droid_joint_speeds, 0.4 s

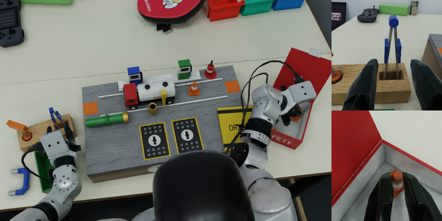R joints -46 -8 -47 31 15 26 -68, 310 -382 50, 0 -77 -64, -100 -1 2, 14. L joints -17 76 -68 -5 -70 -41 38, 330 287 97, 97 20 -14, 20 -98 1, 36. Camera -55 55 849, 46 -7 -88, -14 -99 0

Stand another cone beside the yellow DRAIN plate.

[-0.23, 0.29, 0.16, -0.44, -0.02, 0.43, -0.32, 1.00, 0.00, 0.00, 0.00, 0.00, 0.00, 0.00, 0.00, 0.56]
